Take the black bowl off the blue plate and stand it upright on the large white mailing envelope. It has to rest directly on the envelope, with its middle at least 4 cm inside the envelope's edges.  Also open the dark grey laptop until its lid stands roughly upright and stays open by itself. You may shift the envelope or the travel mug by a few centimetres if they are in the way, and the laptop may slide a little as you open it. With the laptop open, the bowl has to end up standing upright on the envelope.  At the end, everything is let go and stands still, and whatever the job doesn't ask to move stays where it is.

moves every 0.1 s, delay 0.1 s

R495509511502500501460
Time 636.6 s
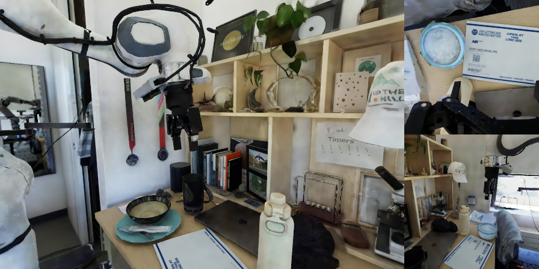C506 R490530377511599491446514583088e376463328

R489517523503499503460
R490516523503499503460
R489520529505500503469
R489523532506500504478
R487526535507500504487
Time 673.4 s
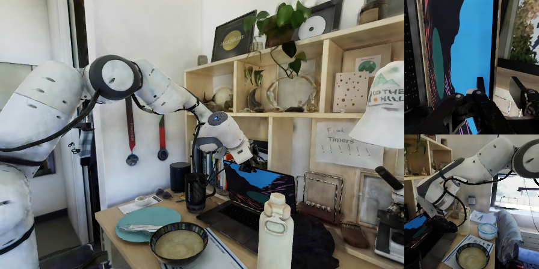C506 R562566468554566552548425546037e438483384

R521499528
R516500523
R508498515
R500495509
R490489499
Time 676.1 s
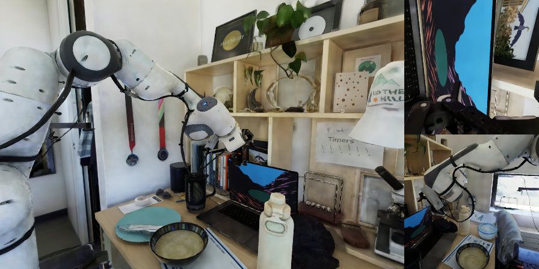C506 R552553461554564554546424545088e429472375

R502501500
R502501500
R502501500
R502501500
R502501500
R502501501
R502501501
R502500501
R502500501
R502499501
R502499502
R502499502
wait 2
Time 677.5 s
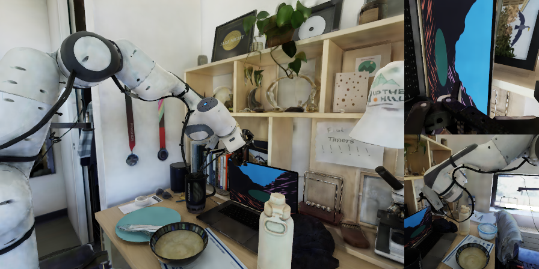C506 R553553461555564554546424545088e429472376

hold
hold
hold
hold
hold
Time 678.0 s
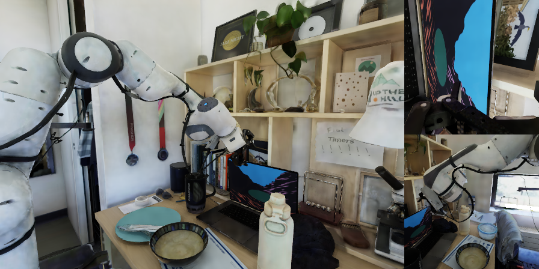C506 R553553461555564554546424545088e429472376

hold
hold
hold
hold
hold
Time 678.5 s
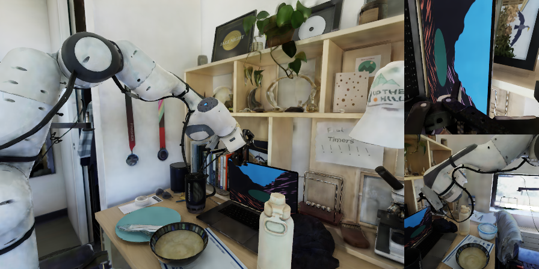C506 R553553461555564554546424545088e429472376

done
